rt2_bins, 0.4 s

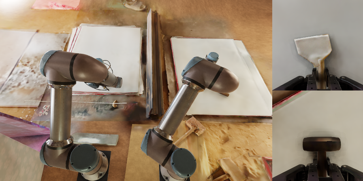R 709 -522 24, 0 0 -100, 88 -48 0, 22. L 663 305 45, 23 11 -97, 43 -90 0, 21. Camera -138 -9 1108, 56 2 -83, 5 -100 1

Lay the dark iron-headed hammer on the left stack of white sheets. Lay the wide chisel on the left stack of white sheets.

0 128 128 159 128 128 128 255 128 128 159 128 128 128 255
